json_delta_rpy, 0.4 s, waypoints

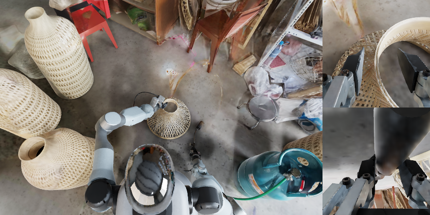R 358 -320 43, 72 -3 -69, 18 97 15, 26. L 706 -73 260, 61 -47 -64, -61 -79 0, 41. Camera 10 -22 1554, 44 -1 -90, 0 -100 1

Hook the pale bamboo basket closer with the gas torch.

{"right": {"position": {"x": -8.2, "y": -6.7, "z": -18.7}, "rotation": {"roll": -5.7, "pitch": 0.0, "yaw": 0.2}, "grip": 0.00}, "left": {"position": {"x": 3.6, "y": -0.6, "z": -8.0}, "rotation": {"roll": 0.1, "pitch": -0.2, "yaw": -0.1}, "grip": 0.45}}
